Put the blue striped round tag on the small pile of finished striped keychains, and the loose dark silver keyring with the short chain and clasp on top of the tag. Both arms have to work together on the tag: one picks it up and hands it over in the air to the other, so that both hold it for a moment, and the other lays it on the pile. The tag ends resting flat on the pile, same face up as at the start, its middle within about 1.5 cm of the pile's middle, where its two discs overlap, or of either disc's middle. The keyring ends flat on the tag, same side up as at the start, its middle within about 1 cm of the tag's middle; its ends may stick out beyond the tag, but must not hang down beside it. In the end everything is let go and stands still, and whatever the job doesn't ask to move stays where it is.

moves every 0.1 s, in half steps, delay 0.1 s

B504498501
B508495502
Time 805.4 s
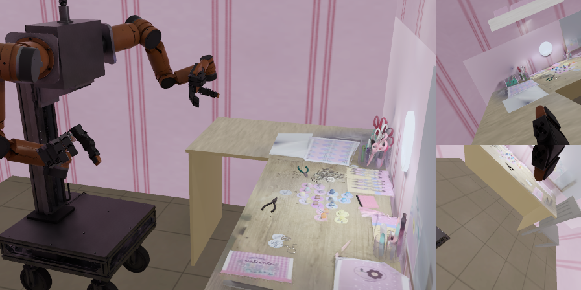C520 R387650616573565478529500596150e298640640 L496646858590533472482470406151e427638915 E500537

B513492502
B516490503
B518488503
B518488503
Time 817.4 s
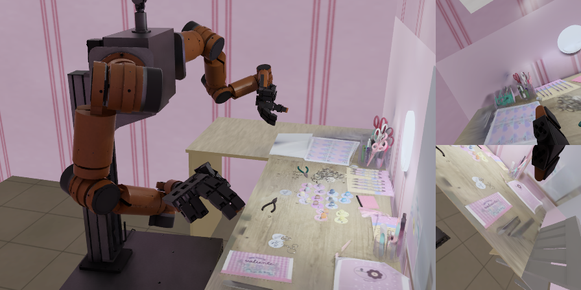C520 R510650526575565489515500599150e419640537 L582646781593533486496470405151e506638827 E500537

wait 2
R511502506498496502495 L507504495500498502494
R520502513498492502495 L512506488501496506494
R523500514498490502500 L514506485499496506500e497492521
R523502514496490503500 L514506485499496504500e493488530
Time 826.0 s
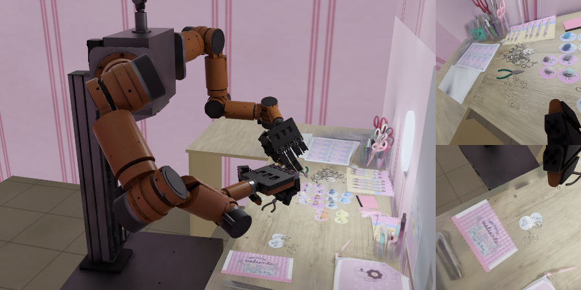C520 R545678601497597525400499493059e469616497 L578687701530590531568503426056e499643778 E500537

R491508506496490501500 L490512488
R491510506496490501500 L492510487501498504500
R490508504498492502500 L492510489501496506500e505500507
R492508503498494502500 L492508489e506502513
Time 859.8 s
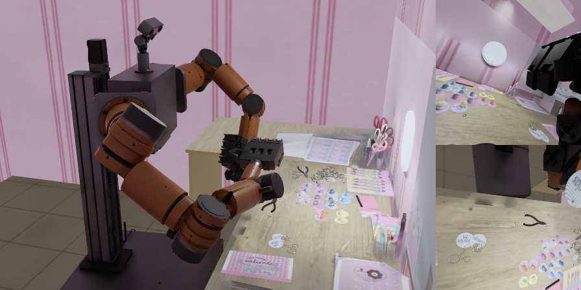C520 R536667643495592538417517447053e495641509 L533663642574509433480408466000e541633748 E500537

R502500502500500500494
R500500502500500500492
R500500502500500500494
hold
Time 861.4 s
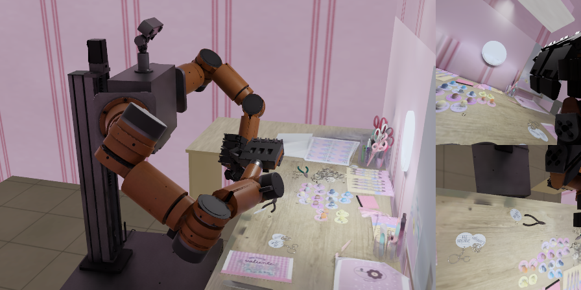C520 R536667643495592538417517447039e495641509 L533663642573509432480408466002e542633748 E500537

L494498503500500500507
L493498505500500500507
L491498508
L489498510
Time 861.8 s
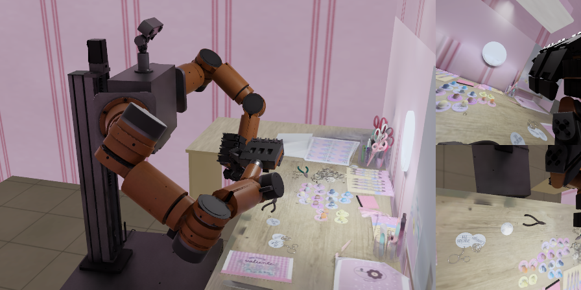C520 R536667643495592538417517447038e495641509 L531663643573509433480408466013e542632748 E500537

L488498510
L493498507
L493498507500500500506
L489498508500500500506
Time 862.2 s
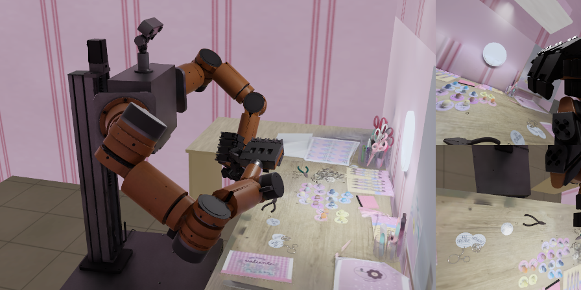C520 R536667643495592538417517447038e495641509 L529662645573509433480408466015e543631749 E500537

L489498508
L491498508
L493500505
L495500505
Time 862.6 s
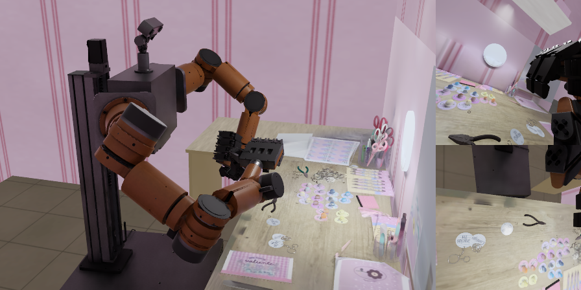C520 R536667643495592538417517447038e495641509 L527662647573509433480408466019e544630749 E500537

L495500505500500500506e508502511
L493498505500500500506e508502511
L495500505
L494500503
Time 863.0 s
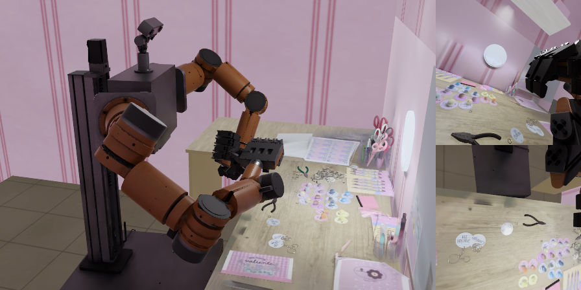C520 R536667643495592538417517447038e495641509 L526661648574509433480408466025e545630751 E500537

L495500505
L497500505
L496500503
L496498503
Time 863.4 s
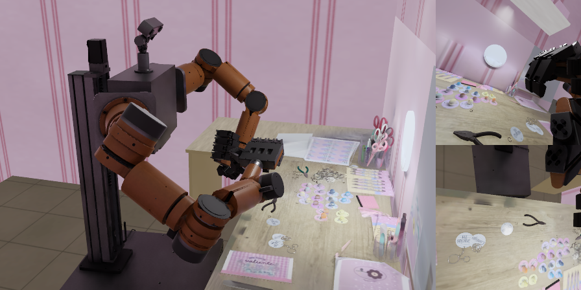C520 R536667643495592538417517447038e495641509 L525661648574509433480408466025e545630751 E500537

L496498503
L496500503
L496500503
L496500503
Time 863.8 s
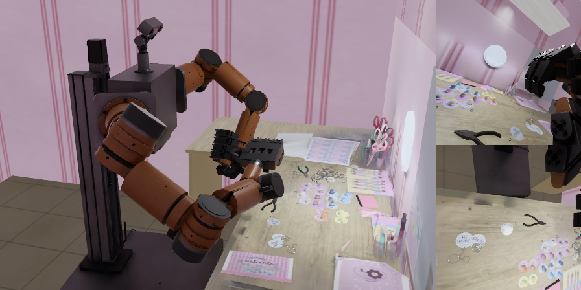C520 R536667643495592538417517447038e495641509 L525661649574509433480408466025e545629751 E500537

L496500503
L494500503e506504511
L495500505e508504511
L499500504
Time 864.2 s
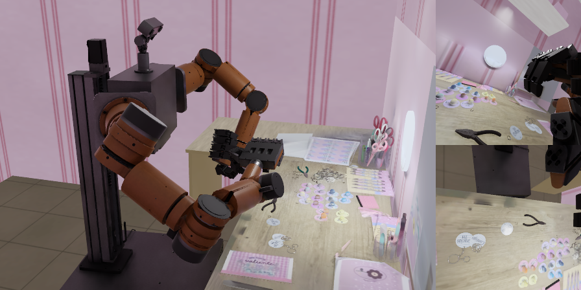C520 R536667643495592538417517447038e495641509 L524661650574508433479408466025e546630752 E500537

hold
hold
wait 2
R498504488498502500500
R496506476496504503500
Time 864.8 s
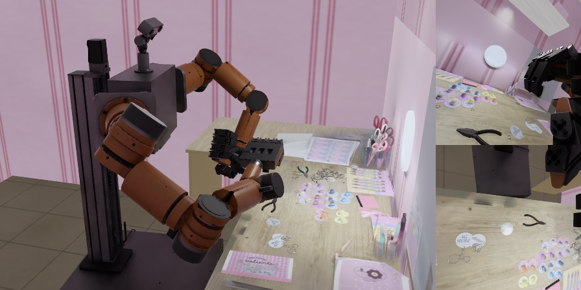C520 R536667643495592538417517447038e495641509 L524661650574509433480408466025e546630752 E500537

R495506472
R495504472498502500500
R497506472498504500500
R499504484
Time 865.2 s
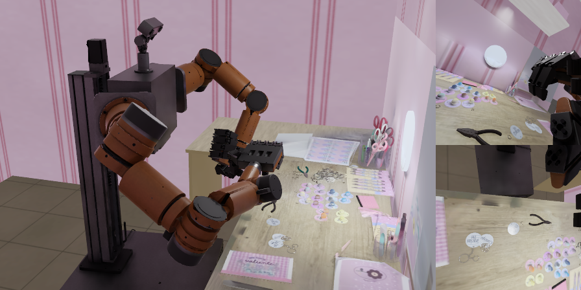C520 R535668637495593536416515448038e492640504 L524661650574509433480408466025e546630752 E500537

R497504484498502502500
R496504476
R495506472496502503500
R495508472
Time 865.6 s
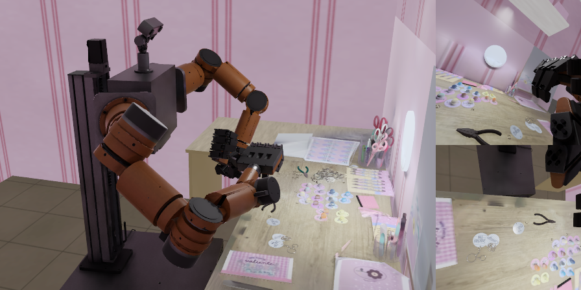C520 R534669633494593535415513450038e489639501 L523661650573509433480408466025e546630752 E500537

R497506472498504502500
R497506470
R496504474498504502500
R498506474496504501500 L504502499505500503500e508502511
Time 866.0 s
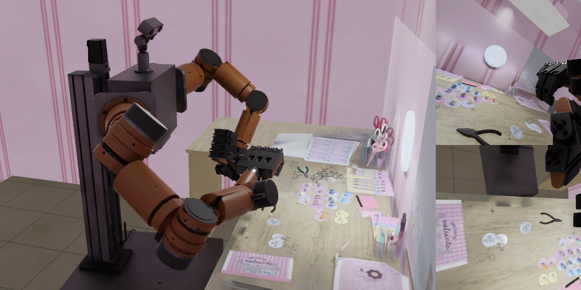C520 R534670627493594534413511451038e486638496 L523661650573509433480408466025e546630753 E500537

R495506472496502501500 L506506499507498507500e510498512
R495506472496502503500 L508506499507496507500
R495506472 L506506499507496505500
R497506472498504502500 L508504499507498505500
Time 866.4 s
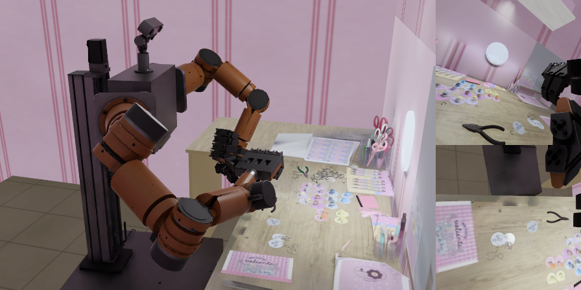C520 R533671621493595532412509453038e483635492 L525662650574515435484409461025e548629754 E500537

R497508472 L508504499507498507500
R495506472496504503500 L508504499507496507500
R497504482 L504504497
R497502484498502500506 L504502497503498504505
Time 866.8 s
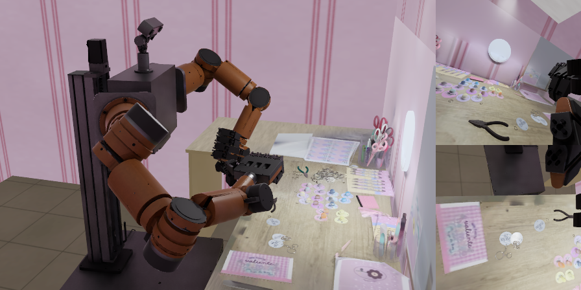C520 R532672616492595530411507455038e480633489 L526663649574522437489411456025e549627755 E500537

R498504476498502500506 L506504499505498505505e508502513
R497506472 L506506499507498505500e511500516
R495508472498502502500 L508506499507496507500
R495508472496504503500 L506506499507496507500
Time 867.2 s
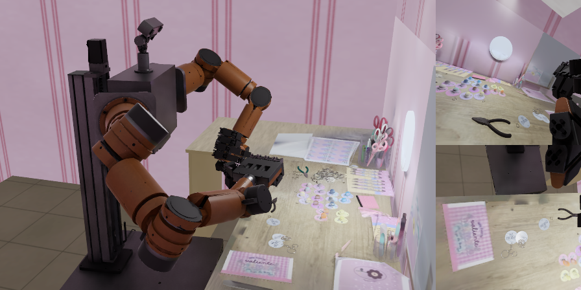C520 R531673611492595529410506456045e477631486 L527663649575527439493412452030e550626757 E500537

R495506472 L506504499507496505500
R495506472498504502500 L508504499507498505500
R499504482 L504502499
R497504484498502500506 L504502499505498503500
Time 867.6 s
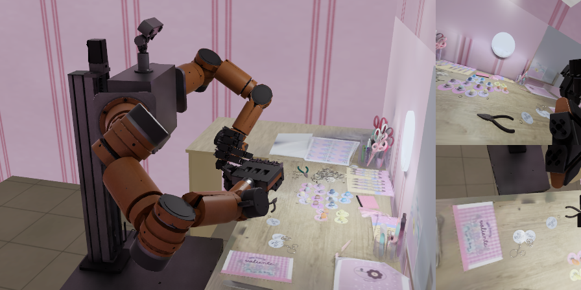C520 R530674606491596528409504458045e473628483 L528664649574533442498415448030e551624757 E500537

R496504476498502500506 L506506499507496507500e509504515
R495506472496502503500 L508506499507496507500e509504519
R497506472 L508506499507496507500
R497506472498504500500 L506504499507498505500
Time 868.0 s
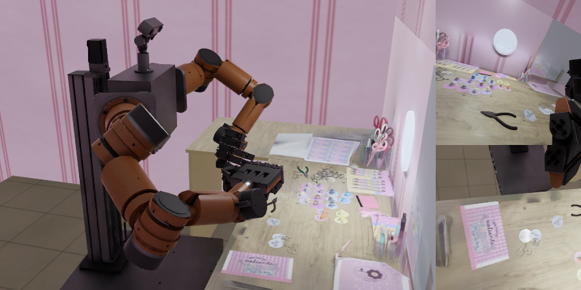C520 R529675601491596526409502459051e471625481 L529665648574539446503417444030e553624759 E500537

R497508470496504503500 L508504499507498505500
R495506472 L508506499507496507500
R499502484 L504502499e504508513
R497504482498504500500 L504502497503498504506e507510517
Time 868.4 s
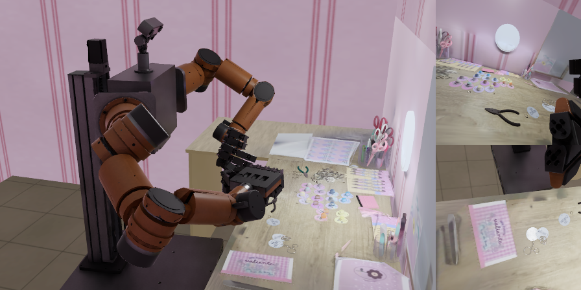C520 R529676595490596525408500461050e468622478 L531666648574545449507420440030e554622760 E500537

R496506476 L508506499507496505506
R495506472498502502500 L506506499507496507500
R497506472496504503500 L506504499507498507500
R495506472 L506506499507498505500
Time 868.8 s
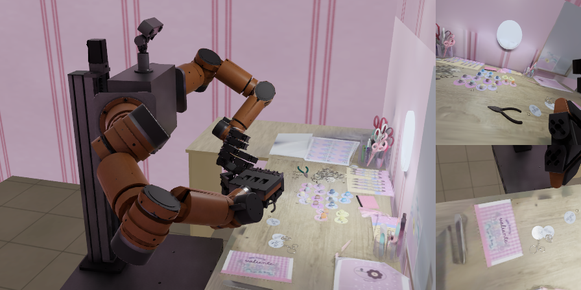C520 R528676591489597524407499463050e465619477 L532667648573550453512424436036e555622762 E500537

R495506472496502503500 L508504499507496505500e506500511
R497508472496504503500 L506504497507496507500e506502511
R499504484 L504504499
R497506482 L504504499505500503500
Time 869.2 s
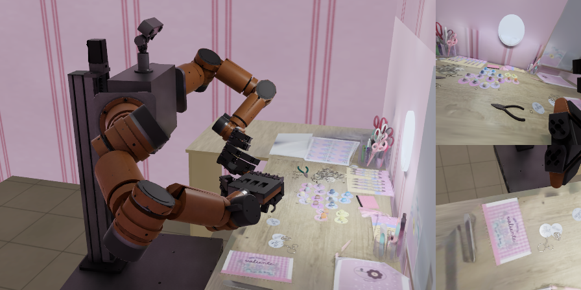C520 R527678585489597522406497465050e463615475 L533668648571556458517428433036e555621763 E500537

R496504476498502500500 L506506499507498505500
R495506472496504503500 L508504499507496505500
R495506472496504503500 L506504497507496507500
R495506472 L508504497507498507500
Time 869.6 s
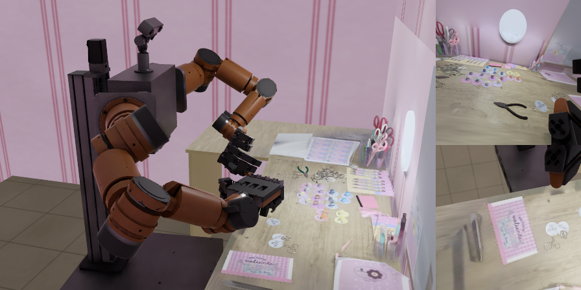C520 R526678580488597521406496467050e460612474 L534669648570560462521432430036e556619763 E500537

R495506472498502502500 L508504499507498505500
R497508472496504503500 L508504499507496505500
R497506472 L506506497507496507506
R495506472498502502500 L508506497508496509506
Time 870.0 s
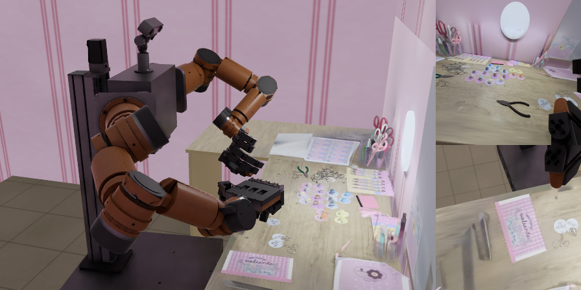C520 R526679575487597519405494469050e458608473 L536670647568566467526437427038e556616763 E500537

R495508472496504503500 L508506497510496509500
R495506472 L510506496510496509500
R495506472498502502500 L510506496510496509500
R499504484 L506504497507498505500
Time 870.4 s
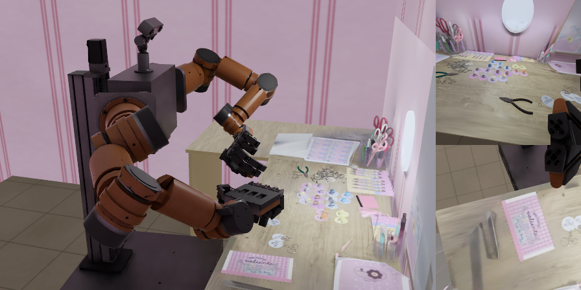C520 R525680569486597518405492471050e456605473 L538672647564572474532444423042e557612762 E500537

R499502496 L509506494510496509500
L515516493519492515500
L513510494514494512500
L513508492512494512509
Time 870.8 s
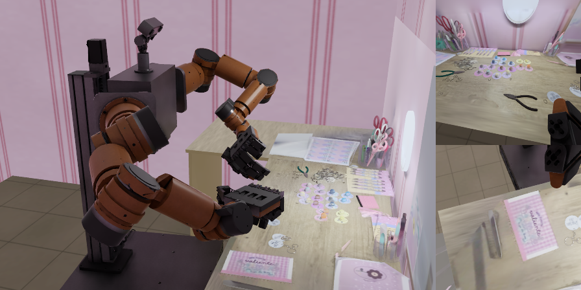C520 R524681568486597518405491471050e455604473 L540674646558580484539455420042e556607760 E500537

L517518491519492515509
L514512489516494513500
L512512490514494512500
L514516488514492514500
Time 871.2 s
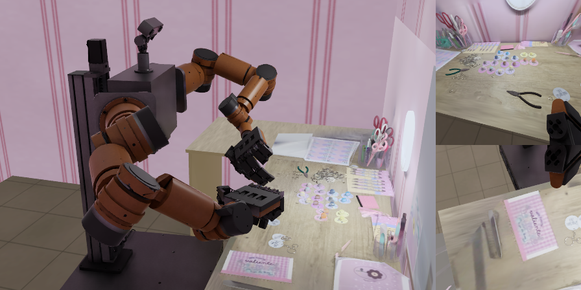C520 R524681568486597518405491471050e455604473 L543678644550586497547470417051e555602757 E500537

L514518486516492513500
L509510490509496507500
Re491508497 L507508491505498505500
Re491508497 L508520488510496511500
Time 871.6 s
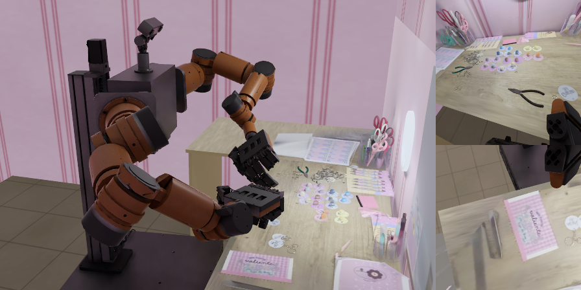C520 R524681568486597518405491471050e455604472 L546681642543590507553481417051e552598753 E500537

L510520486512494510500
L510520484512494510500
L504514489507498507500
L504512489505498503500
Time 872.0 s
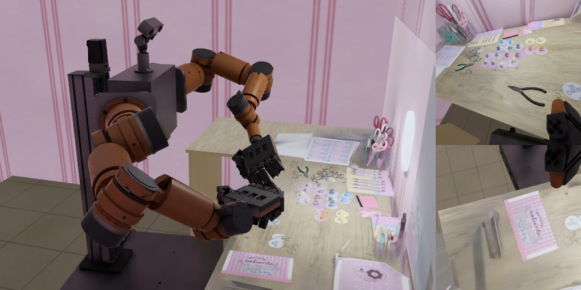C520 R524681568486597518405491471050e455605472 L547685639536592516557492418051e550597749 E500537

L504516487507498505500
L502518488507498505500
L504516487505498505500
L502514489505498505500
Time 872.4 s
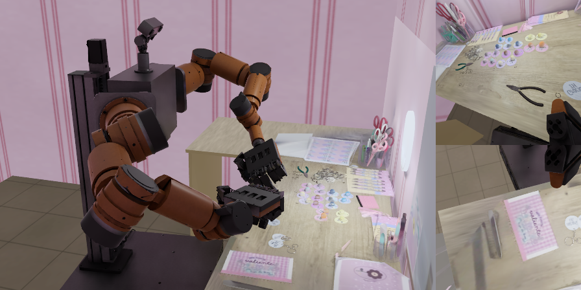C520 R524681568486597518405491471050e455605472 L548688637532592521558498419051e548598745 E500537

L503514491
L503512491502498502500
L501512492505498503500e485498482
L501508494
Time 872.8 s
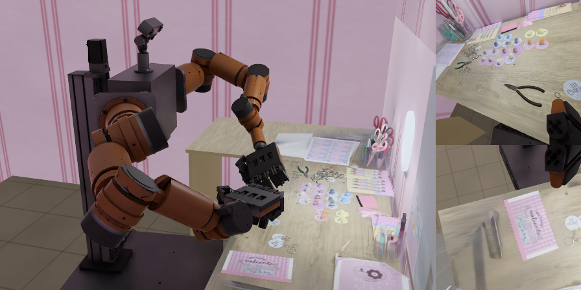C520 R524681568486597518405491471050e455605472 L549691635530593524559502420051e545599743 E500537

L503506493502500502500
L501510494
L501508494502498502500
L501508496e488496486
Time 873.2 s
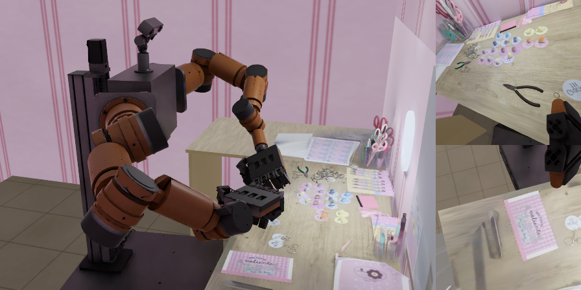C520 R524681568486597518405491471050e455605472 L550693634528592526560504420051e543599740 E500537

L501506496502500502500
L501506496
L501504496502498502500
L500506498
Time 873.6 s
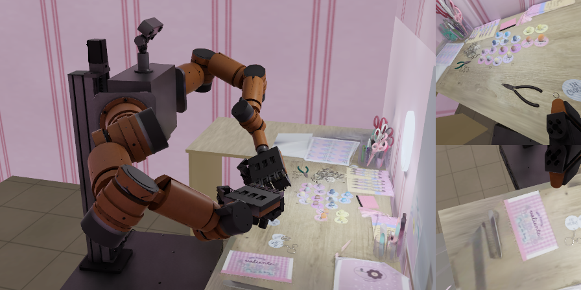C520 R524681568486597518405491471050e455605472 L550694633527592528560506421051e541599738 E500537

L499504496
L500504498
L500504498500500502500
L502506498
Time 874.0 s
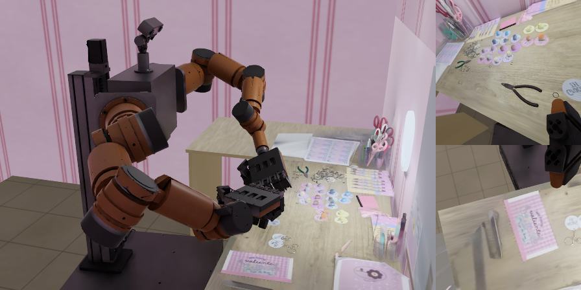C520 R524681568486597518405491471050e455605472 L550695632526592528561507421051e540599737 E500537

L501506496502500502500e488496488
L499506496e486494486
L502502498
L502504498502500502500
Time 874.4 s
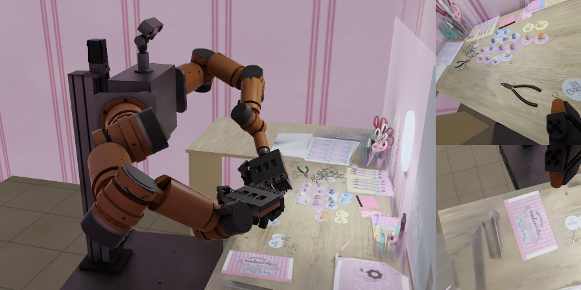C520 R524681568486597518405491471050e455605472 L550696632525592529561509421051e539599736 E500537

L502504498
L500504498
hold
hold
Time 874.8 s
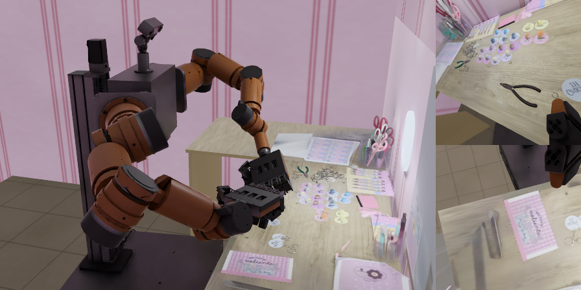C520 R524681568486597518405491471050e455605472 L550696631524592530561510421051e538600735 E500537

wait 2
L500510498502498498500
L501518496504498497500
L499520496504500497500
L499518496504498497500
